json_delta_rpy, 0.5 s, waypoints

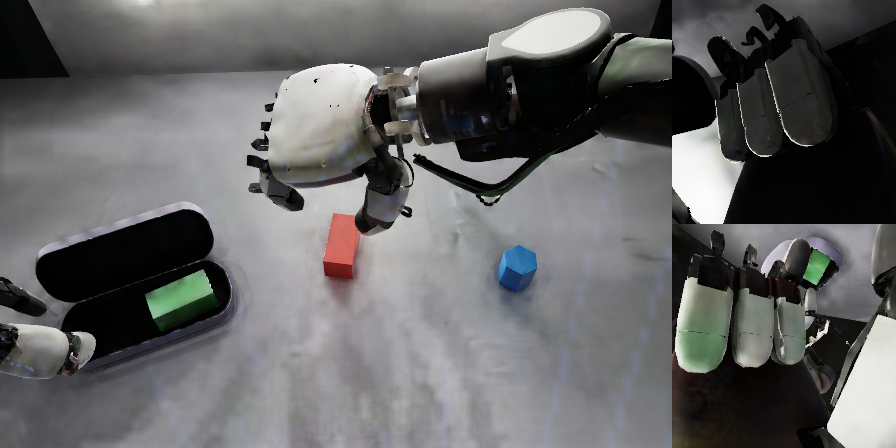R 484 68 79, -5 10 -99, -28 -96 -8, 50, tips 16 105 82, 17 30 88, 22 76 16, 40 75 8, 57 72 -1. L 391 325 27, 66 -53 -53, 60 80 -6, 55, tips 32 -109 76, 34 -27 79, 18 -74 12, 32 -73 -2, 46 -74 -15. Camera 168 42 497, 58 4 -81, 0 -100 -5

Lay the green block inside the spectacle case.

{"right": {"position": {"x": 5.2, "y": -12.1, "z": -22.6}, "rotation": {"roll": -1.9, "pitch": 0.9, "yaw": 7.4}, "grip": 0.60, "thumb": {"thumb_x": 0.0, "thumb_y": -0.2, "thumb_z": 0.0}, "index": {"index_x": 0.1, "index_y": 0.5, "index_z": -0.1}}, "left": {"grip": 0.57, "index": {"index_x": 0.0, "index_y": 0.1, "index_z": 0.0}}}
